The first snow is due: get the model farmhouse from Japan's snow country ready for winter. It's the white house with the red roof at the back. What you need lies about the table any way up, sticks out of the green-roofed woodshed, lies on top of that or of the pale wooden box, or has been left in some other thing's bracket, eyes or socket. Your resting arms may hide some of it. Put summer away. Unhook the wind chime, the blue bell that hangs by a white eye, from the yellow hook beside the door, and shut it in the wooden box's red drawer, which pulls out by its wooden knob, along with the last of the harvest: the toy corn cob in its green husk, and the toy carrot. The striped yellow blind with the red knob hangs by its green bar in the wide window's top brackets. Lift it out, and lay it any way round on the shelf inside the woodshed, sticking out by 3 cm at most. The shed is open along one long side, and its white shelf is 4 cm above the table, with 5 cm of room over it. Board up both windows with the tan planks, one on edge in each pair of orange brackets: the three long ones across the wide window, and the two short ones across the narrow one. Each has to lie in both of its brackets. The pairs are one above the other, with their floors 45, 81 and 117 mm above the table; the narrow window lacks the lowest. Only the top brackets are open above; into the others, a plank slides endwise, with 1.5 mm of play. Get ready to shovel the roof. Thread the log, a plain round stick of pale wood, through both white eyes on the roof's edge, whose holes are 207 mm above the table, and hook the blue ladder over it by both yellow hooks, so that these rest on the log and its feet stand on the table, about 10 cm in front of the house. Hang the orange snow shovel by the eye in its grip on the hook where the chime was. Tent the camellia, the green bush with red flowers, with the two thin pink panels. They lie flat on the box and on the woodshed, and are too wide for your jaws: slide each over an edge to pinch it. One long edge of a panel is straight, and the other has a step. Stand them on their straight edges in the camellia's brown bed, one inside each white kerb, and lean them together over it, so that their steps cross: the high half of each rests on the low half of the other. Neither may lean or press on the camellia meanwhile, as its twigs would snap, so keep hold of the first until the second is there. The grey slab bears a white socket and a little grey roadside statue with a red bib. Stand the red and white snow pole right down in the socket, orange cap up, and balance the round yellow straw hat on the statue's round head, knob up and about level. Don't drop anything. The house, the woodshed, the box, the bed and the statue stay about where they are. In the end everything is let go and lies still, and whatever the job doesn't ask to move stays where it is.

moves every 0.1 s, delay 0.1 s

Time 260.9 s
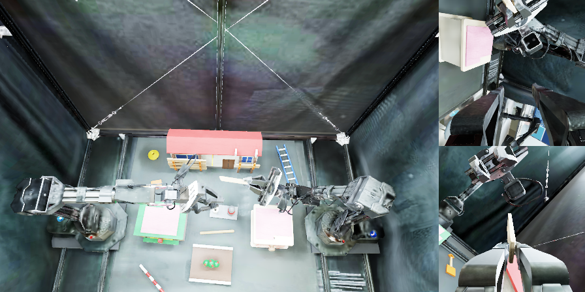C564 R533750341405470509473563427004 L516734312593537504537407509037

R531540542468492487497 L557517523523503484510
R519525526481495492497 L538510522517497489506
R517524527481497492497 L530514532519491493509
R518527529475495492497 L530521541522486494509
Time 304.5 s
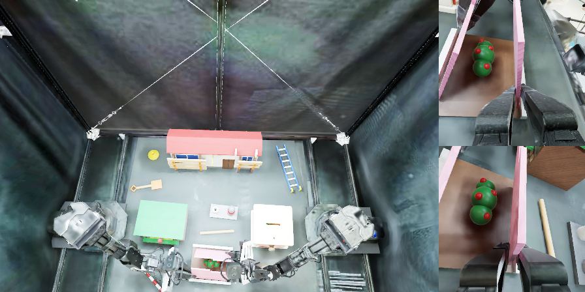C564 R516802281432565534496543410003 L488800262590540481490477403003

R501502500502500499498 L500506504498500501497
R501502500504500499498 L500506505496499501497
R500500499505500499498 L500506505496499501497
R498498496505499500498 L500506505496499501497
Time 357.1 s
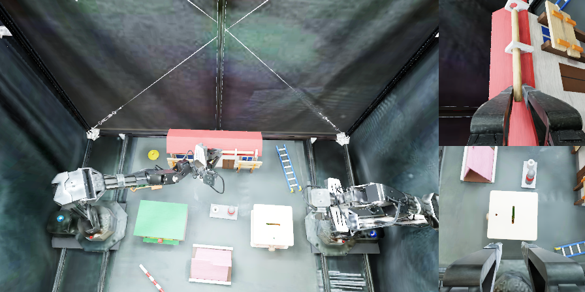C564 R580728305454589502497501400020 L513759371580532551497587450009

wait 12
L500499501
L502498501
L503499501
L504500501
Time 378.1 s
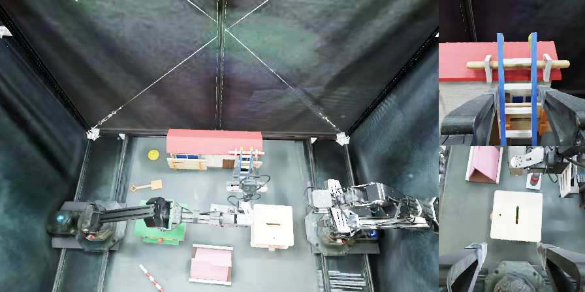C564 R582729303453588500498499400055 L535763362504497600600499496043

R495497505503502498500
R494499506
R494499505
R494499505
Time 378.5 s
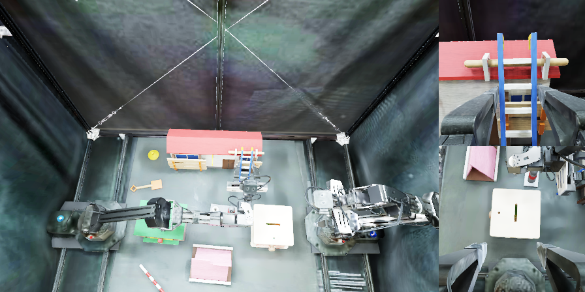C564 R582729303454589501497500400055 L535764363504496600600499496043

R494499505
R495499504
R497499503
R498499502
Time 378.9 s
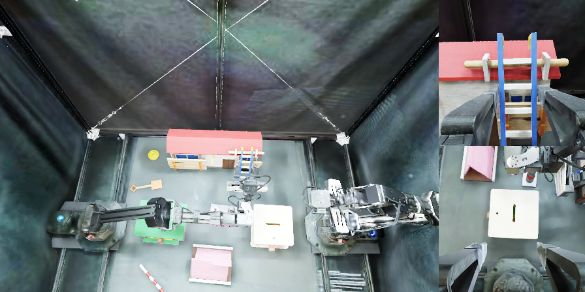C564 R581729304455589502497501400055 L535764363504496600600499496043

hold
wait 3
L501504504
L501507508498500500490
L501508509
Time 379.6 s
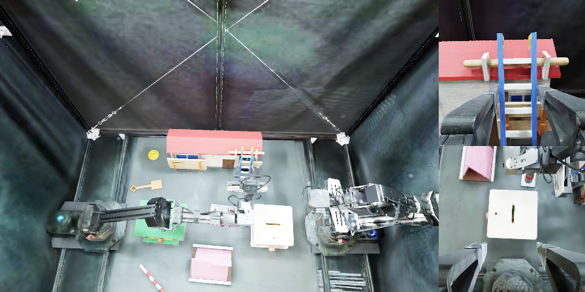C564 R580729304455589503496501400055 L536765363504496600600500496043

L501506509
L501507503
L501507499
L501510496
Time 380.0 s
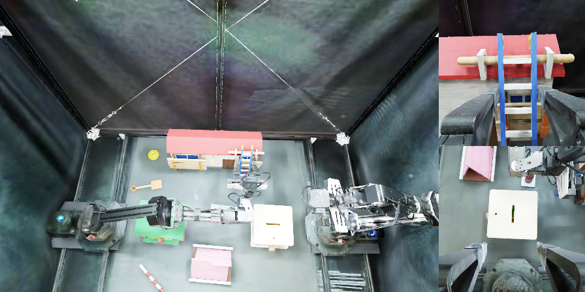C564 R580729304455589503496501400055 L536767366504497600600500496043

L500512494
L500513494
L500513494
L500512495
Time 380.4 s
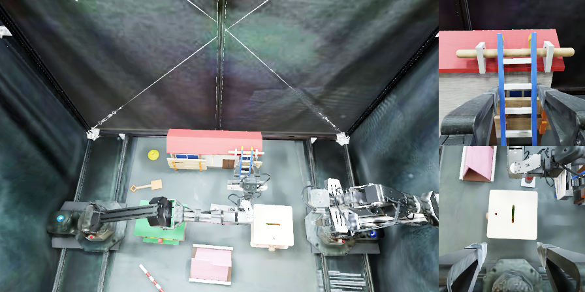C564 R580729304455589503496501400055 L536769365504497600600499496043

L500509495
L499506497
L499506497
L499505497
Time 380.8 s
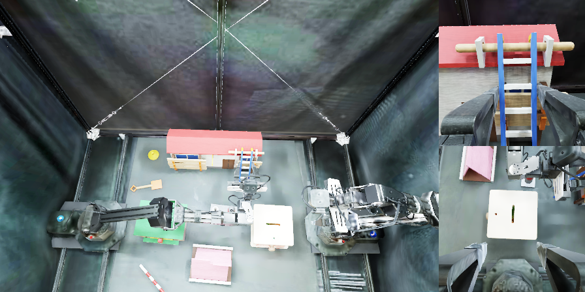C564 R580729304455589503496501400055 L536770365504497600600499496043

L499505497
L500504498
L500503499
L500502499
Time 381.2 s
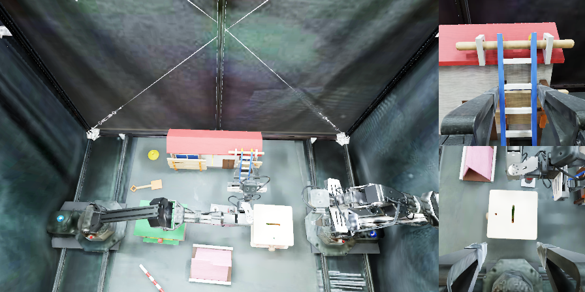C564 R580729304455589503496501400055 L536771364504497600600499496043

L500503499
L500502500
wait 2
L500501500499500500514
L500501500499500500513
L500500491500500500509
L500497483
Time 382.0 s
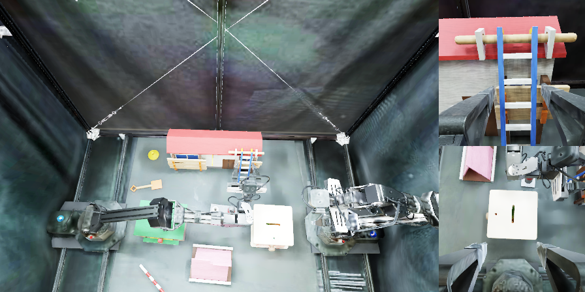C564 R580729304455589503496501400055 L536772364504499600600500496055

L500495475501502498500
L502492469500504497500
L503480481498509489500
L502465496495513482500
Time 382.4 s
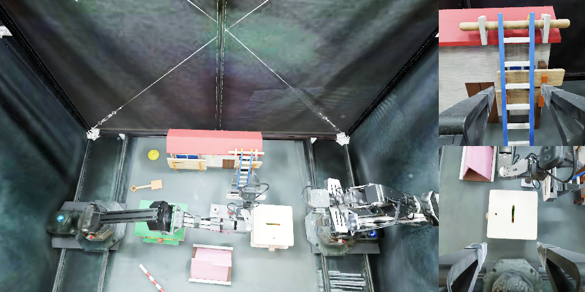C564 R580729304455589503496501400055 L536775356508500600600497492055

L496460507490517477500
L489461512487518475500
L479467512483517476500
L473473511481517477500
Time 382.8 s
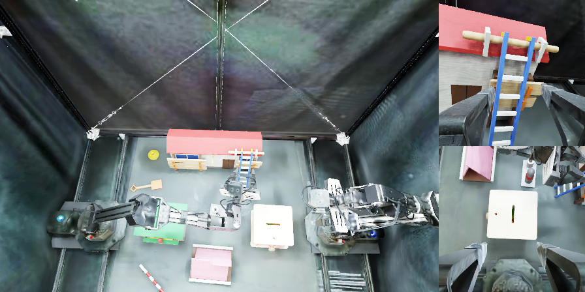C564 R580729304455589503496501400055 L533766358530511595590465475055

L467478508479516478500
L464482506478516479500
L462483505478515480500
L461483504478515480500
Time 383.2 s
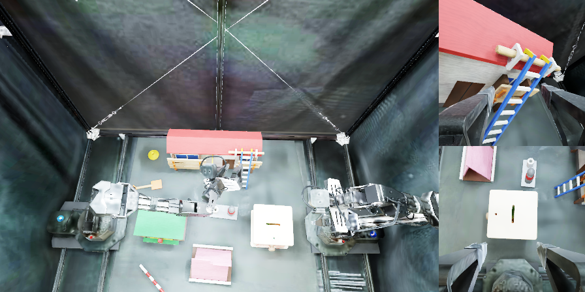C564 R580729304455589503496501400055 L521761360552526582571434476055

L461484502477514480500
L460484502477513480500
L457488499476512483500
L454492497475511485500
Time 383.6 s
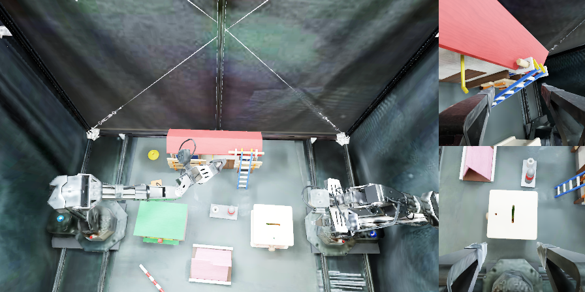C564 R580729304455589503496501400055 L507757361570533563547412493055

L449503494473508489500
L445512492471506493500
L449520492473502498500
L454525494475498502500
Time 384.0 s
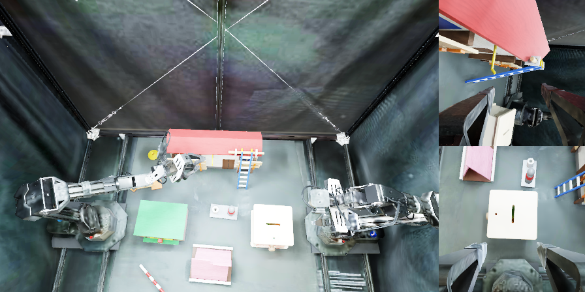C564 R580729304455589503496501400055 L488759359579543545535410524055

L465525495480497503500
L471524496484496506500
L482518499492497507500
L471527499488495510500
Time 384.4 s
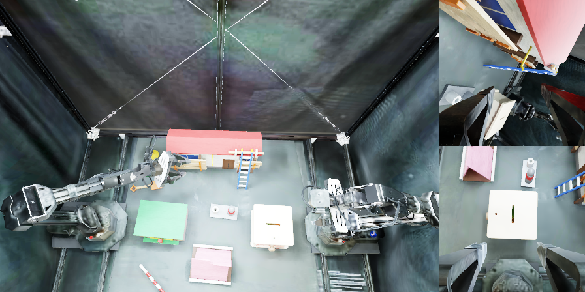C564 R580729304455589503496501400055 L478765356576554538533419549055

L461536500482490512500
L451543501477484513500
L451544501477481515500
L452544500477480516500
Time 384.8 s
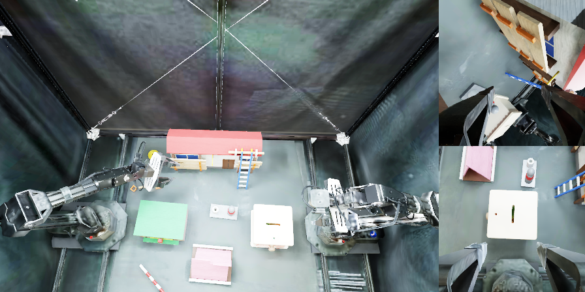C564 R580729304455589503496501400055 L463777355562572533531440574055

L454542499478480517500
L454540499479479517500
L455538498479478518500
L455537497479478519500
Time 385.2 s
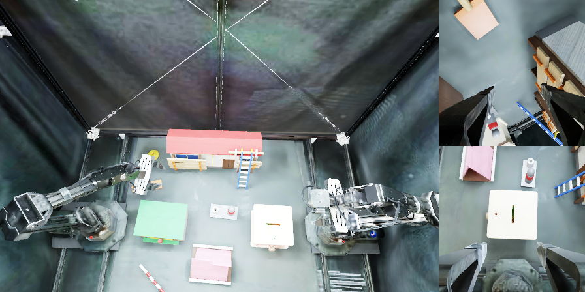C564 R580729304455589503496501400055 L448789354540588525516467593055

L455533495480478521500
L456529494481478521500
L462522495483481520492
L469515497486484517492
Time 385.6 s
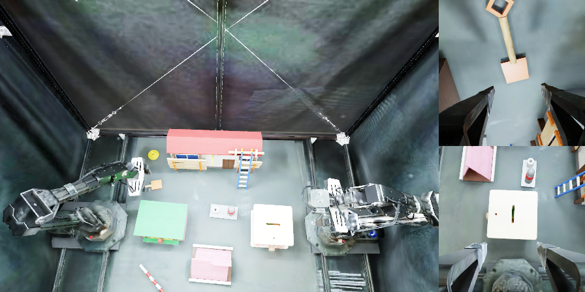C564 R580729304455589503496501400055 L433799351513599510494491599052

L478509498490489513486
L484506499492492510490
L491504501495496506494
L496503502497498503500
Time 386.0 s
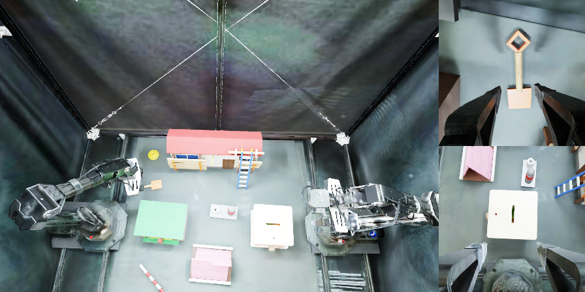C564 R580729304455589503496501400055 L426801349501600501483499599038

L500502503
L500502503
L501502503
L501502503
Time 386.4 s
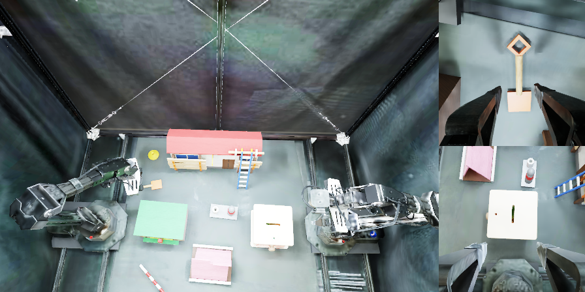C564 R580729304455589503496501400055 L426801349500600500482500598038

L501501502
hold
hold
hold
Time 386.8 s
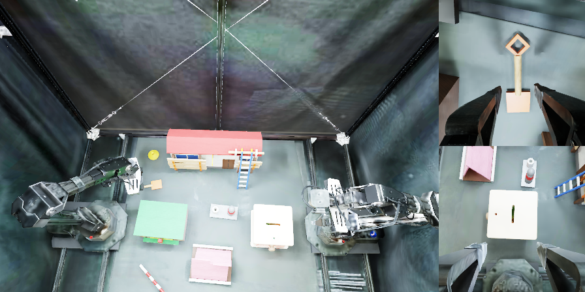C564 R580729304455589503496501400055 L426801350499600500482500598038

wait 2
L498508501
L497516502501500501500
L496520501
L495520497
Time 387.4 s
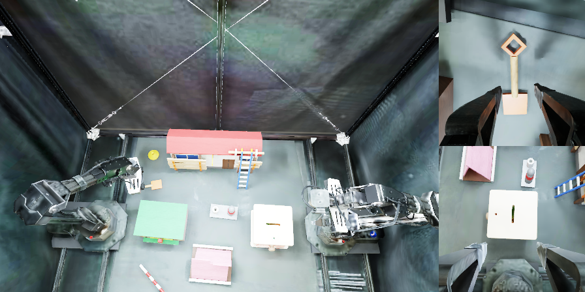C564 R580729304455589503496501400055 L426805352499600501482499598038

L496518496
L496516496
L497512496
L496510495
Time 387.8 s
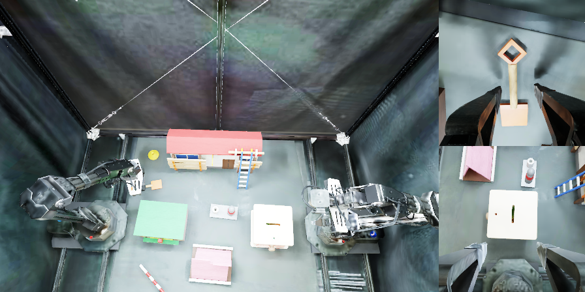C564 R580729304455589503496501400055 L426809352499600501482499598038

L496507495499500501495
L496505495499500501495
L496503495499500501490
L496504495499500501490
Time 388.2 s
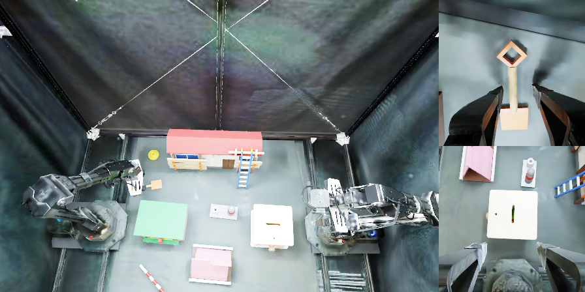C564 R580729304455589503496501400055 L426810352499600501482498598030

L496504495499500501490
L496503495499500501490
L498502497500500500490
L499501497500500500491
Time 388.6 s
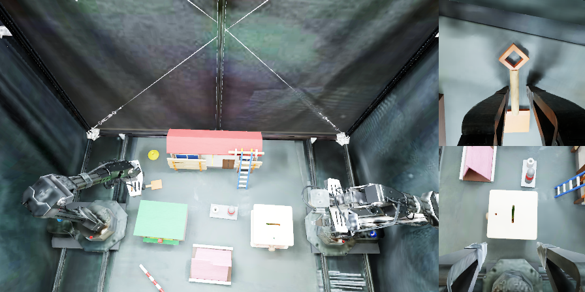C564 R580729304455589503496501400055 L425811351499600501482499598015

L499501499500500500492
L500500499500500500494
L500501499500500500495
L500501499500500500495
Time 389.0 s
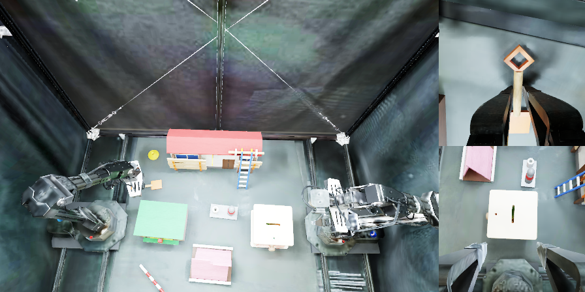C564 R580729304455589503496501400055 L425811351499600501482499598009

L500501499500500500495
L500500500500500500505
hold
hold
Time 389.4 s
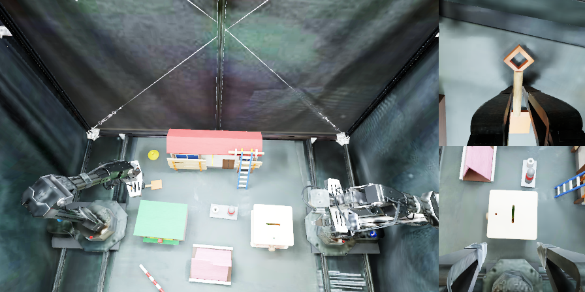C564 R580729304455589503496501400055 L425811351499600501482499598009

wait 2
L500494500
L500487499
L501474500500501500500
L503464503
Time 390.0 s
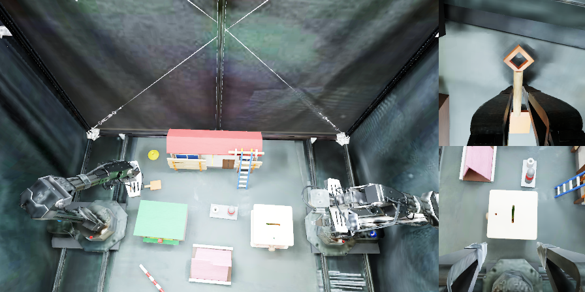C564 R580729304455589503496501400055 L424808349497600499482500598009

L513461505502510504500
L521463505502517508500
L532463505503525513500
L536463505504528516500
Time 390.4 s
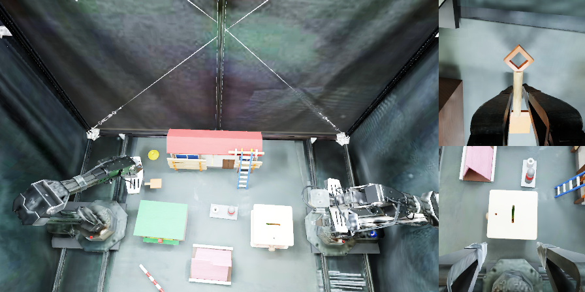C564 R580729304455589503496501400055 L429796350488599501499498600009

L538463506505529518500
L539462506507529519500
L540460506509528520500
L542459506511527520500
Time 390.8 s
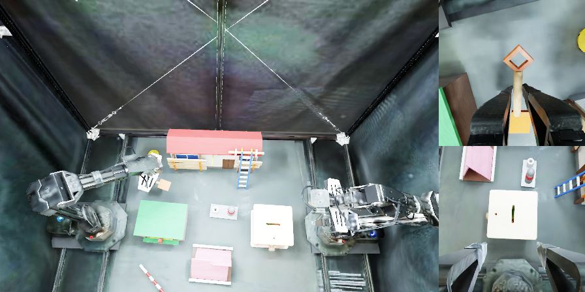C564 R580729304455589503496501400055 L441785352467593515534496594009

L545457506514526519500
L546456506516525519500
L548462506519523518500
L549468506522521517500
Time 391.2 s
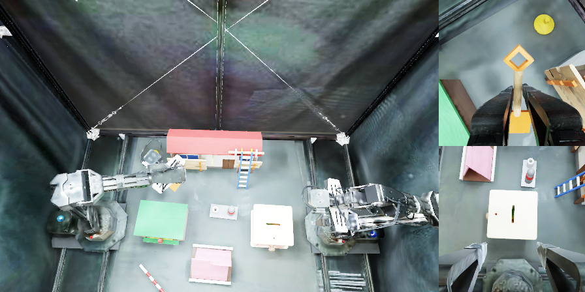C564 R580729304455589503496501400055 L456773353454578542562494578009

L549479506524520516500
L549487506525520515500
L549496505526522513500
L549501504526522512500
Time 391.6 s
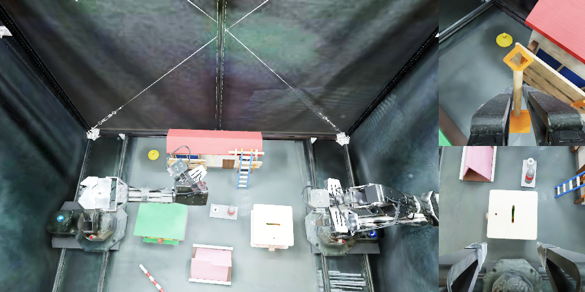C564 R580729304455589503496501400055 L472771355455552573581490558009

L548504504525524511500
L549504504524525510500
L549504504523526509500
L548504503522527509500
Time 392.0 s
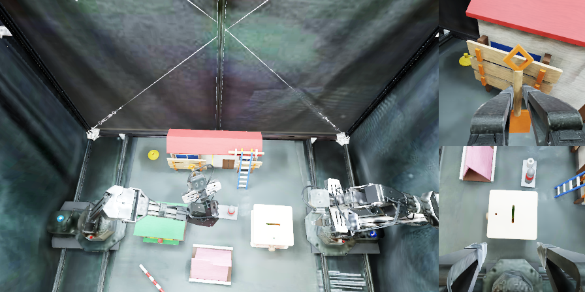C564 R580729304455589503496501400055 L488776357474522594596492528009

L541503501518524508500
L536501500515522506500
L527498500511516504500
L520495499509512502500
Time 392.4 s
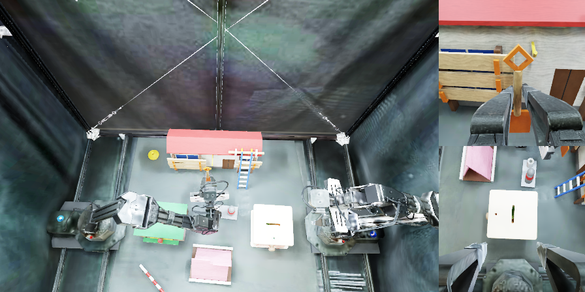C564 R580729304455589503496501400055 L500780357498503600600500502009

L512493499505507500500
L506492498503504499500
L503491498
L502491498
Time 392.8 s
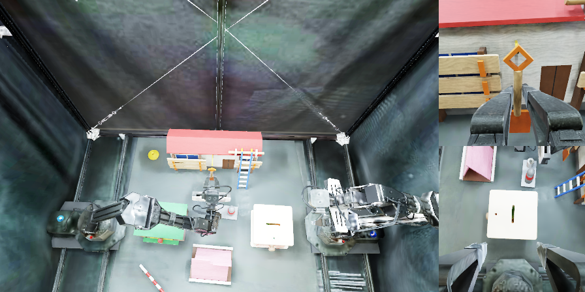C564 R580729304455589503496501400055 L502781358504500600600502496009

L503490498
L503490498500500497500
L502492498
L502491498
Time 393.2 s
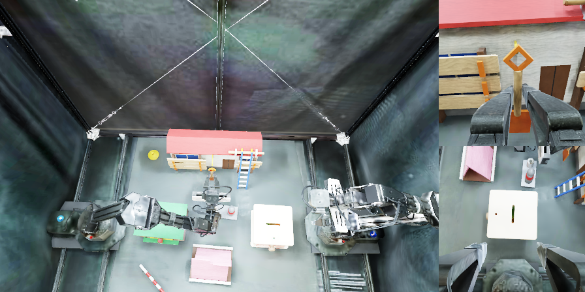C564 R580729304455589503496501400055 L502781357505499600600502495009

L501492499
L501493500
L501495500
L501497500
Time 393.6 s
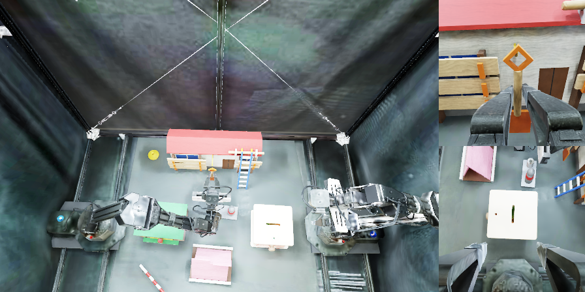C564 R580729304455589503496501400055 L502780357505499600600501495009

hold
hold
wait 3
L499499500500501500500
L499498501500502499500
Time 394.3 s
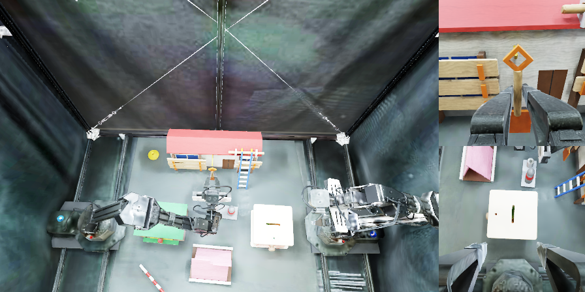C564 R580729304455589503496501400055 L503779357504499600600500496009

L499499503
L499501505
L498503508
L498503511
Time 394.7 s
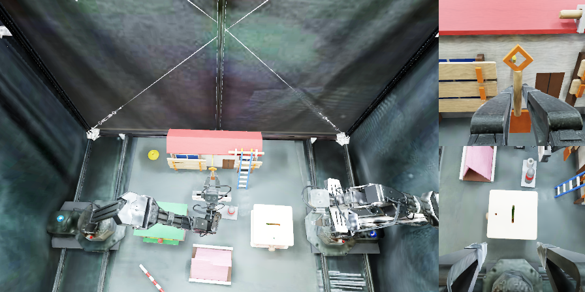C564 R580729304455589503496501400055 L503778357507500600600498493009

L497503510
L496503508
L496503505
L497503504
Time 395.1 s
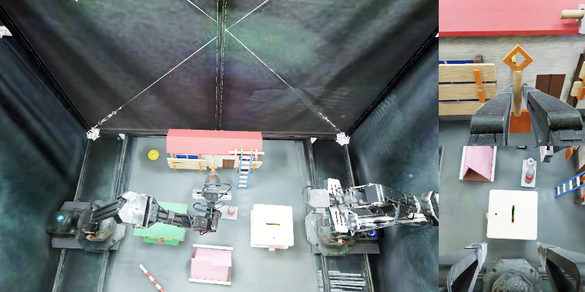C564 R580729304455589503496501400055 L503778359506500600600498494009

L497503504
L498503503
L499502502
hold
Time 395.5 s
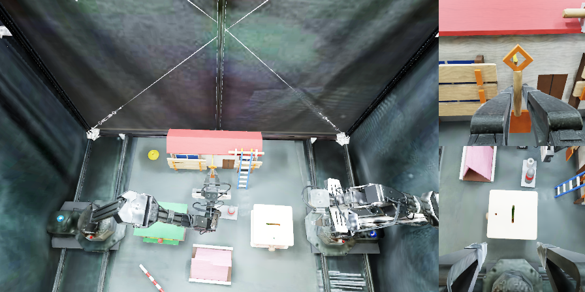C564 R580729304455589503496501400055 L503778360506499600600499494009

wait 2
L500502503
L500503505
L500505507
L500506508
L500508507
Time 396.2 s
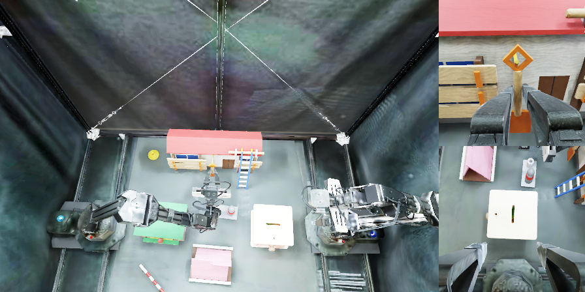C564 R580729304455589503496501400055 L503778361506500600600498494009

L500508508
L499508511
L500507513
L500506512
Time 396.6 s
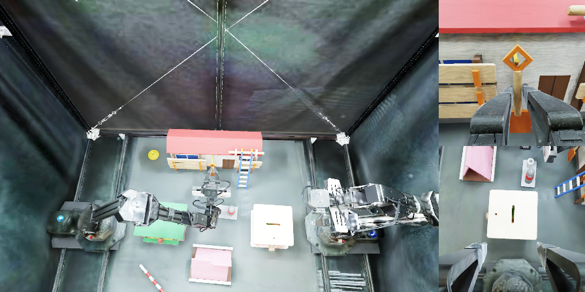C564 R580729304455589503496501400055 L503780362507500600600497493009

L500506513
L500507511
L500510505
L502510500
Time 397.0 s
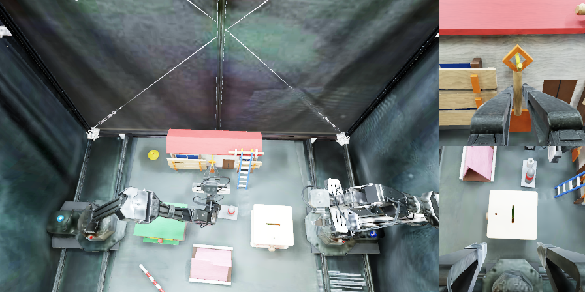C564 R580729304455589503496501400055 L502780366506500600600498494009

L502508499
L501507499
L501506499
L501506499
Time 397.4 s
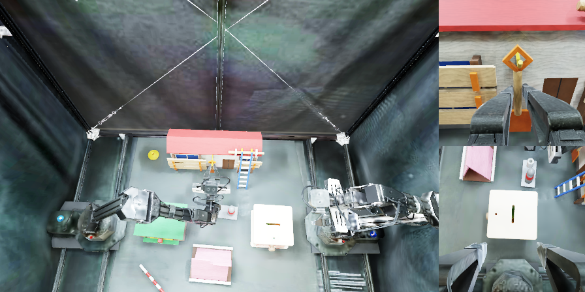C564 R580729304455589503496501400055 L502781366506499600600498494009

L501504499
L502502499
hold
hold
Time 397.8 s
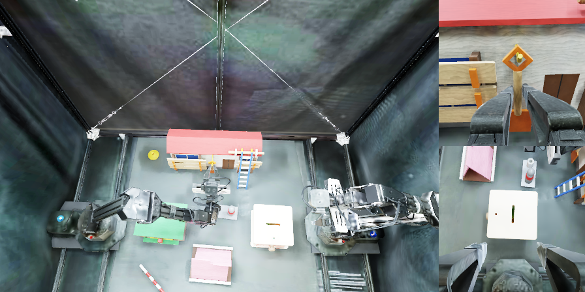C564 R580729304455589503496501400055 L502782366506499600600499494009

hold
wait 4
L500501500500501500514
L500500500500501500513
L499500492500501500509
